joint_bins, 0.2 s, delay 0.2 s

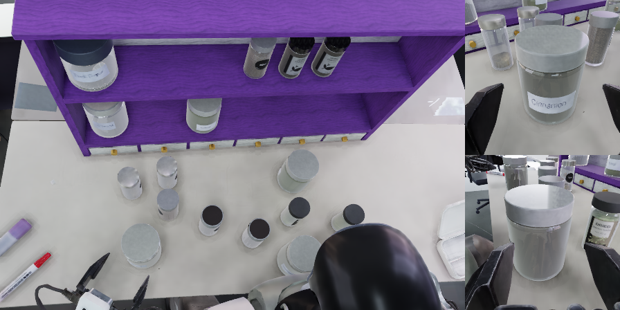R joints 41 -53 9 -9 34 -48 55, 102 -121 74, 38 91 -18, 92 -38 4, 56. L joints 43 42 19 14 -56 -39 -72, 122 282 78, 82 -55 -16, -56 -83 -1, 81. Camera 13 201 859, 38 -17 -91, -12 -98 13

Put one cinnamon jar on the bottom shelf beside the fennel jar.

128 129 129 129 127 126 129 176 128 128 128 128 127 128 128 255
